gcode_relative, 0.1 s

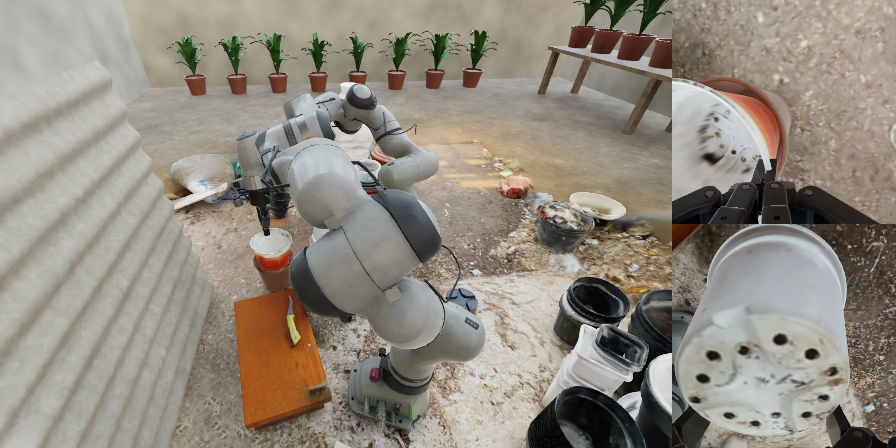R -201 -34 383, 37 -5 -93, 16 99 1, 86. L -505 83 203, 10 -19 -98, -50 84 -21, 4. Camera -121 -803 932, -11 79 -60, 99 14 0

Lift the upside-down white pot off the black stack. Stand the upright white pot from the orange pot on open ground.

T1 G91 G1 X0.9 Y-0.1 Z19.7 A0.1 B-0.1 C0.0 S73.9
T2 G91 G1 X-0.1 Y0.2 Z22.2 A0.0 B0.0 C0.0 S0.0
